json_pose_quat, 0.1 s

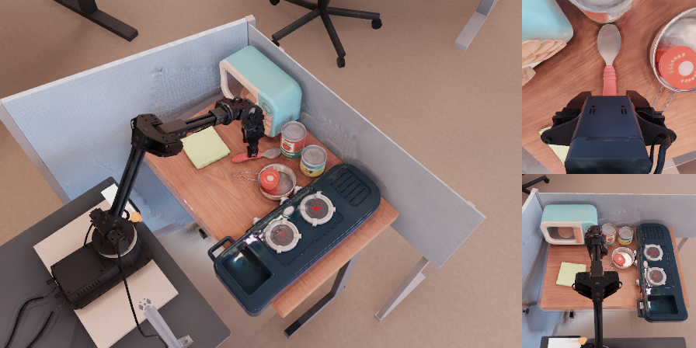R 407 32 55, 2 -1 -100, -44 -90 0, 41. Camera -10 -542 1068, 33 41 -85, 79 -62 0
{"arm": {"position": [0.407, 0.032, 0.055], "rotation": [0.002, 0.974, -0.226, 0.009], "gripper": 0.041}}

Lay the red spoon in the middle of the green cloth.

{"arm": {"position": [0.405, 0.034, 0.047], "rotation": [0.003, 0.975, -0.224, 0.006], "gripper": 0.040}}
